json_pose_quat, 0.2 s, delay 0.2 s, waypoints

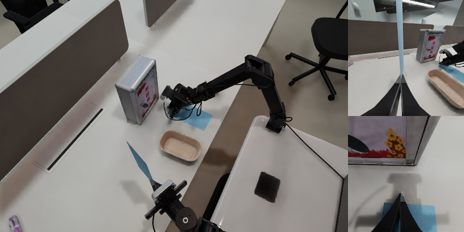R 484 -106 12, 65 11 -76, 16 -99 0, 0. L 285 280 182, 96 -26 -7, -26 -97 1, 2. Camera 104 419 956, 30 -44 -85, -83 -56 0
{"right": {"position": [0.484, -0.106, 0.012], "rotation": [0.030, -0.934, -0.074, -0.348], "gripper": 0.000}, "left": {"position": [0.285, 0.280, 0.182], "rotation": [0.092, 0.727, -0.094, 0.674], "gripper": 0.002}}

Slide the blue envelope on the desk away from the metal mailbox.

{"right": {"position": [0.402, -0.088, 0.004], "rotation": [0.059, -0.927, -0.172, -0.329]}, "left": {"position": [0.285, 0.279, 0.181], "rotation": [0.094, 0.727, -0.095, 0.673], "gripper": 0.000}}
